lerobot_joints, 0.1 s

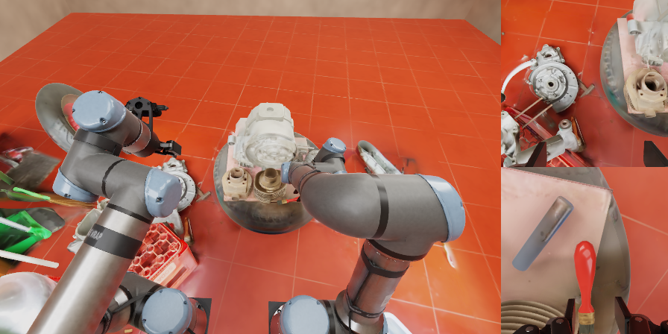R joints -90 -108 -116 -51 107 76, 497 -229 273, -7 29 -95, -97 -23 0, 40. L joints 72 -126 112 -103 -81 -16, 378 246 648, 48 2 -88, 1 -100 -1, 87. Camera -107 -43 1183, 64 3 -77, 4 -100 0
{"right_j1.pos": -89.6, "right_j2.pos": -107.8, "right_j3.pos": -115.6, "right_j4.pos": -50.8, "right_j5.pos": 107.4, "right_j6.pos": 76.3, "right_grip.pos": 46, "left_j1.pos": 71.9, "left_j2.pos": -126.2, "left_j3.pos": 112.0, "left_j4.pos": -102.8, "left_j5.pos": -80.6, "left_j6.pos": -16.4, "left_grip.pos": 100}

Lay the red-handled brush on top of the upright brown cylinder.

{"right_j1.pos": -88.5, "right_j2.pos": -108.8, "right_j3.pos": -115.9, "right_j4.pos": -48.5, "right_j5.pos": 106.1, "right_j6.pos": 77.6, "right_grip.pos": 46, "left_j1.pos": 71.9, "left_j2.pos": -126.2, "left_j3.pos": 112.0, "left_j4.pos": -102.8, "left_j5.pos": -80.6, "left_j6.pos": -16.4, "left_grip.pos": 100}
